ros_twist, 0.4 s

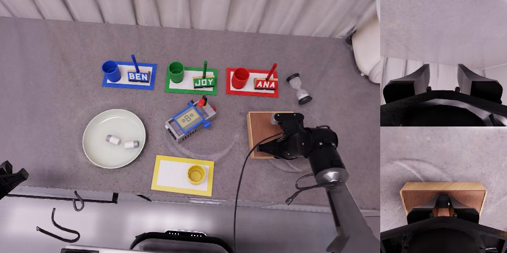R 358 -286 50, 17 1 -99, -6 100 0, 16. L 232 425 192, 67 36 -64, -47 88 0, 39. Camera 152 -26 762, 35 1 -94, 5 -100 1

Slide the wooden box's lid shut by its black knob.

right_twist: {linear: {x: -0.001, y: 0.001, z: -0.001}, angular: {x: 0.01, y: 0.02, z: -0.01}}
right_gripper: {position: 0.038}
left_twist: {linear: {x: 0.000, y: 0.000, z: 0.000}, angular: {x: 0.00, y: 0.00, z: 0.00}}
left_gripper: {position: 0.040}
